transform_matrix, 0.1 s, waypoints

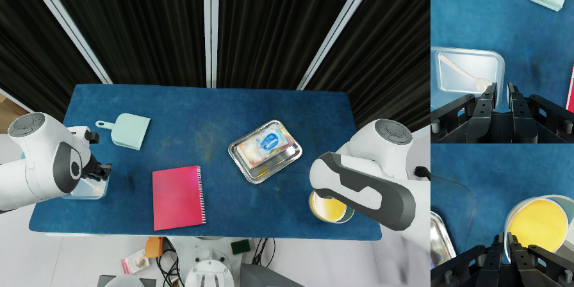R 388 -348 104, -9 -4 -100, -91 -40 10, 5. L 351 383 85, -8 -4 -100, 16 -99 3, 16. Camera 192 13 832, 38 0 -92, 8 -100 3
right matrix: 0.401 -0.912 -0.088 0.388 -0.916 -0.400 -0.038 -0.348 0.000 0.095 -0.995 0.104; gripper: 0.005
left matrix: 0.984 0.159 -0.076 0.351 0.156 -0.987 -0.038 0.383 -0.081 0.025 -0.996 0.085; gripper: 0.016

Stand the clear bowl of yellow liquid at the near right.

right matrix: 0.424 -0.901 -0.092 0.398 -0.906 -0.423 -0.035 -0.373 -0.007 0.099 -0.995 0.068; gripper: 0.000
left matrix: 0.964 -0.265 -0.017 0.336 -0.265 -0.964 0.004 0.342 -0.018 0.000 -1.000 0.095
